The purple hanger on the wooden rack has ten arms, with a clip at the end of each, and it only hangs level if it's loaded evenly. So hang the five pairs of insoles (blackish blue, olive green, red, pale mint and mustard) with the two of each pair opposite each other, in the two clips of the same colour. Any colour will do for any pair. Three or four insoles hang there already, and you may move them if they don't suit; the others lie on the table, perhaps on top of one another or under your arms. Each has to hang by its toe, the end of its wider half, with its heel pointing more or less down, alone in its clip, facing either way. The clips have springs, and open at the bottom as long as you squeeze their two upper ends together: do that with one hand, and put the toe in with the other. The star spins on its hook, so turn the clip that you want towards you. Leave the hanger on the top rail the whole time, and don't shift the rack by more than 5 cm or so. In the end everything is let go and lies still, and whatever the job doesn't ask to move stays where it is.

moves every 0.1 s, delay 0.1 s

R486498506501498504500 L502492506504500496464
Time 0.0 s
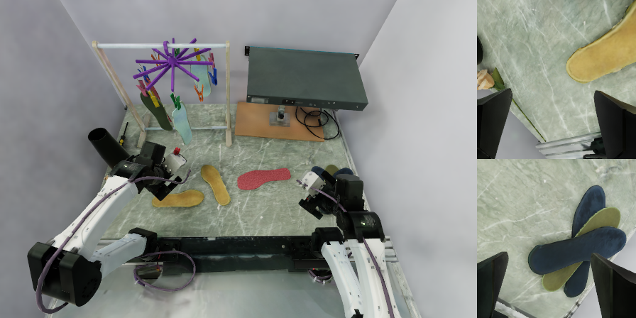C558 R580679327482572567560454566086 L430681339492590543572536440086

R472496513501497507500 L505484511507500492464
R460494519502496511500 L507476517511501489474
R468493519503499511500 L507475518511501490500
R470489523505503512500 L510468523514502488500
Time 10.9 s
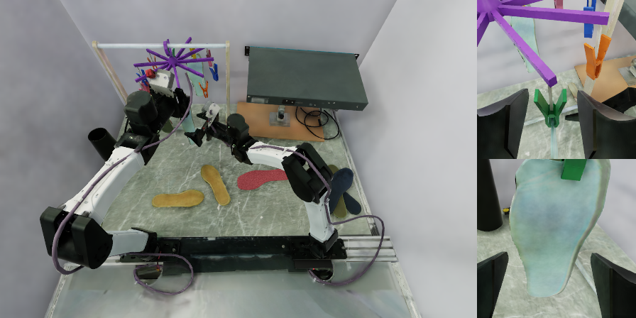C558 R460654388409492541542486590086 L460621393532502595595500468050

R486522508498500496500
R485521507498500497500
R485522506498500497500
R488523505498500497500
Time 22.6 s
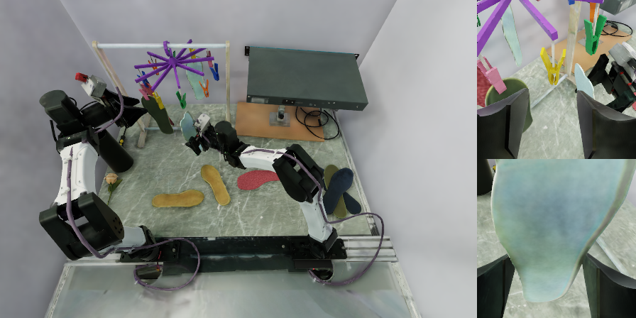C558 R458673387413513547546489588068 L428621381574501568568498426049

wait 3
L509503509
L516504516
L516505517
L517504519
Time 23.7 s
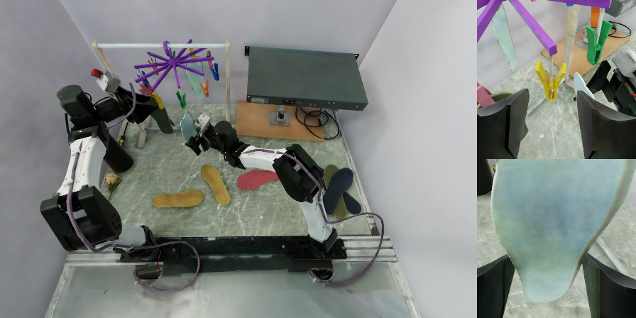C558 R458673387413513547546489588068 L434623387575502566566497425049

L506496511502497500500
L507496510502497500500
L508497510
L508498510
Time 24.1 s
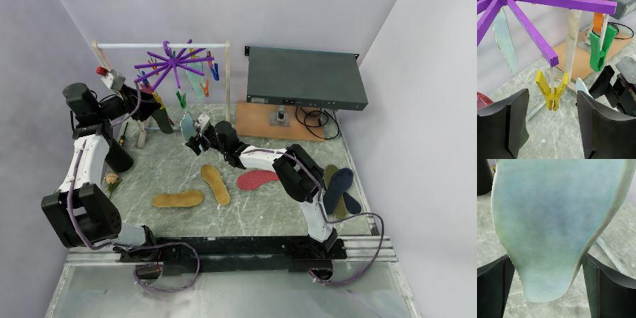C558 R458673387413513547546489588068 L437623389575502566566498425049

L508497511
L506497508
L504496506
L502496504
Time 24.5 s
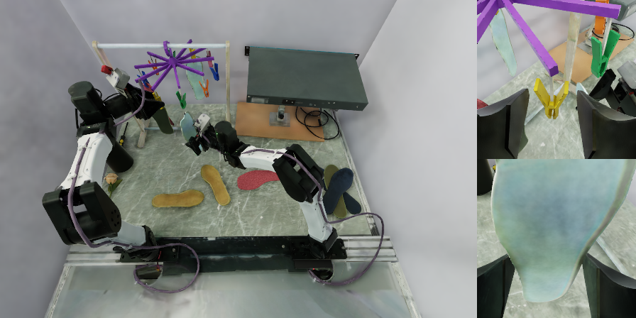C558 R458673387413513547546489588068 L439624391575502567567497426049

L502496504
L502496503
L502496503
L501497502
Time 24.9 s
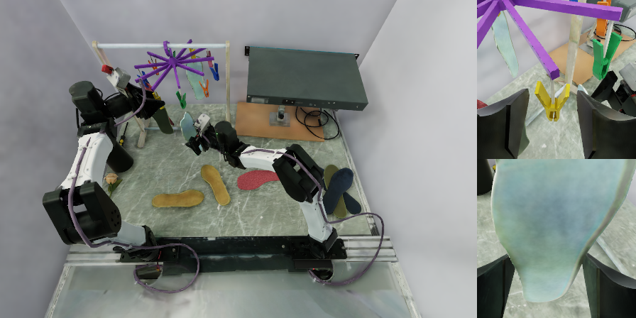C558 R458673387413513547546489588068 L439623392574502567567498426049

hold
hold
hold
hold
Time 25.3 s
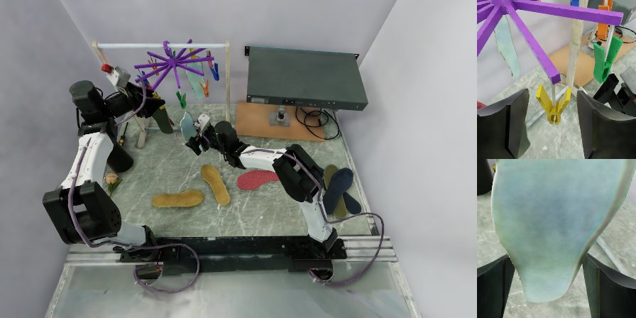C558 R458673387413513547546489588068 L439623392573501568568498427049

L502500500499501500460
L503500500499501500460
L503500500499501500461
L501502499499500500485
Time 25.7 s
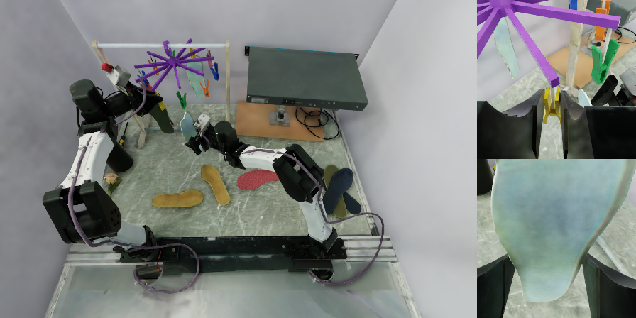C558 R458673387413513547546489588068 L440622392574501567567499426015

L500501499499500500486
L500501500499500500486
R499500500500501500490 L509501499499496500490
R499501501 L517501498499492500490
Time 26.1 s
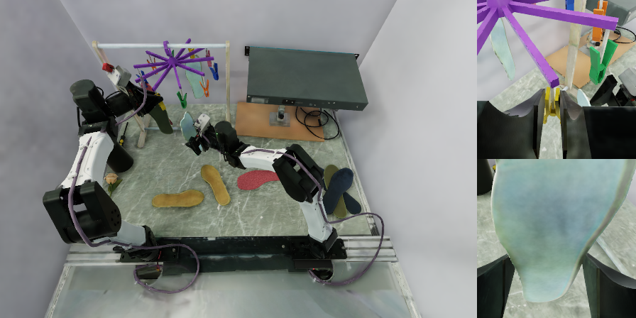C558 R458673387413513547546489588068 L440622392574501567567498426014

R498501501500502500490 L525501498500486500490
R498502501500503500490 L526500495500481501490
R498500501 L515500495500484501490
R497499500 L509500499500482501490
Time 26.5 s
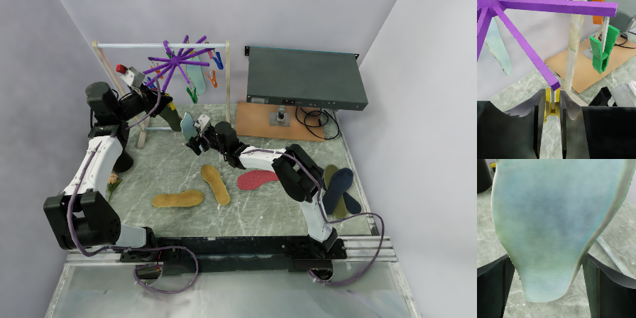C558 R458674388414514548547489588068 L449622392568502574574498432013

R495498499501502501490 L505504501500482500490
R495498499 L505505501500481500490
R495497498 L502504500500485500490
R495496499 L502503500500488500490
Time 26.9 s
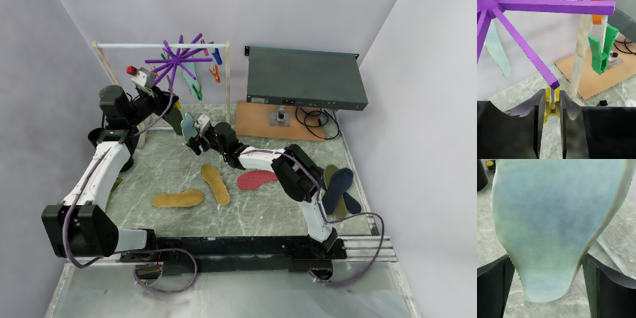C558 R458675388415514550549489587068 L454622393556502583583498444013

R495495499501501501490 L501503500500489500490
R495495499 L502504499500488500490
R495495499 L502504498500488500490
R496495500501501501490 L502504498500488500490
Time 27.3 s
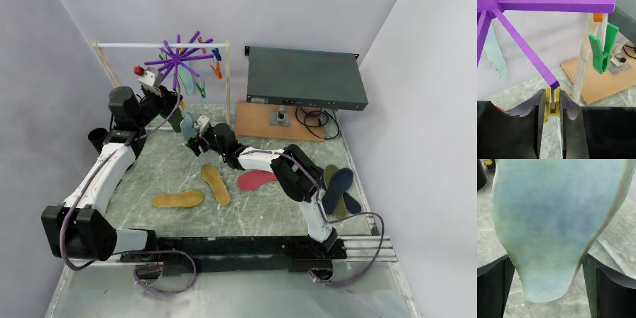C558 R458676388415515551549488586068 L457622394549502587587499451013

R497494502 L500504498500490500490
R498494503 L497504497500492500490
R499494502 L495504496500495500490
R500497501 L494504496500496500490
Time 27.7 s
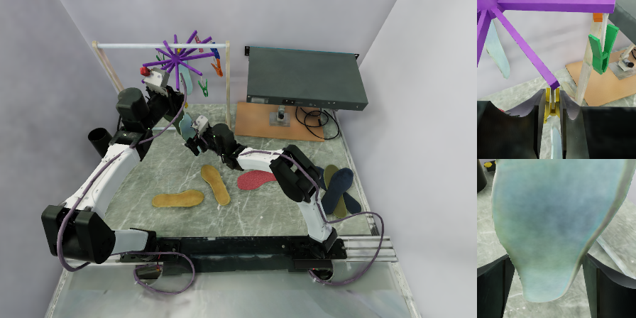C558 R457675388415514551550488586068 L459622394543502590590499457013

L494504496
L495503495
L496503496
L498502497
